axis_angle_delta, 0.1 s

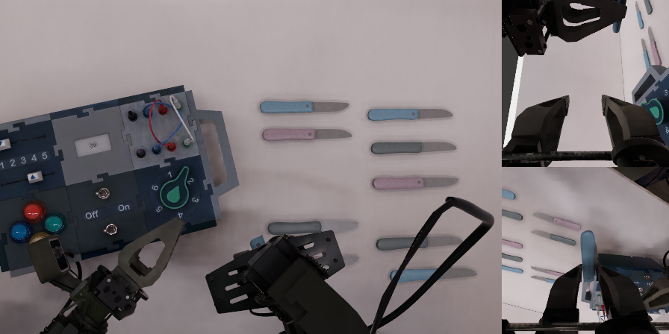R 234 -91 189, 1 0 -100, -29 96 -1, 22. L 283 21 225, 72 -70 0, -1 0 -100, 44. Camera 301 -4 844, 8 -11 -99, -4 -99 11

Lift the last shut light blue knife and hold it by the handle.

right position: 1.0 -2.1 0.8; rotation: 0.07 -0.05 -1.00 5.8; gripper: 0.0
left position: -1.0 -2.5 -0.6; rotation: 0.00 0.00 -1.00 3.4
